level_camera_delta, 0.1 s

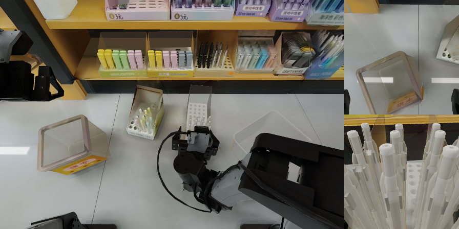R 79 516 277, 10 16 98, 99 -1 -10, 98. L -299 282 249, 0 88 47, 100 -1 2, 98. Camera 581, 0 83 56, 100 0 0

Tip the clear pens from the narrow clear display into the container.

R506503499502502499501
